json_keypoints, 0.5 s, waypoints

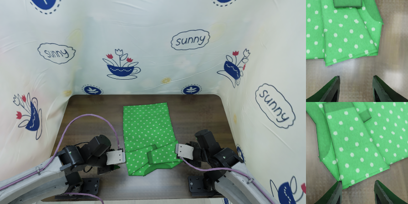R 124 -186 100, 27 49 -83, 96 -16 22, 36. L 87 125 101, 8 -52 -85, -99 -15 -1, 38. Camera -97 -17 880, 55 -3 -83, -2 -100 3
{"right": {"points": [90.8, -244.8, 199.2, 96.8, -181.1, 93.9, 150.7, -190.0, 106.5]}, "left": {"points": [77.1, 187.2, 202.8, 58.3, 120.7, 100.6, 115.3, 129.1, 100.8]}}

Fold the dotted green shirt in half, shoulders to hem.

{"right": {"points": [107.0, -265.0, 181.9, 77.9, -190.0, 88.5, 134.2, -185.6, 91.7]}, "left": {"points": [53.2, 155.3, 189.4, 44.0, 85.9, 87.7, 100.1, 100.4, 89.2]}}
